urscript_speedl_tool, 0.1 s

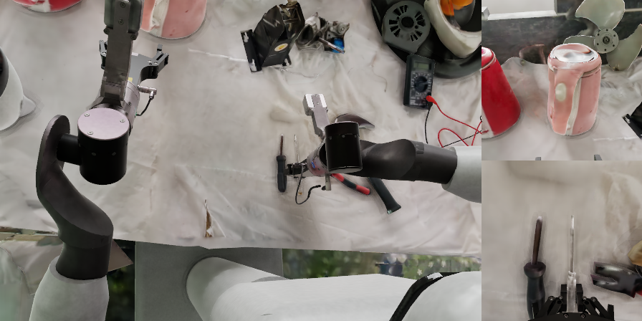R 337 861 145, 7 100 -1, 100 -7 4, 11. L -36 649 316, 10 56 82, 99 -1 -11, 71. Camera 871, 22 96 19, 98 -22 0

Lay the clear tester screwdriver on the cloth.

speedl(in_tool([-0.003, -0.005, 0.001, -0.01, 0.03, 0.04]), a=5) # right
rq_move(170) # right
speedl(in_tool([0.000, 0.000, 0.000, 0.00, 0.00, 0.00]), a=5) # left
rq_move(0) # left
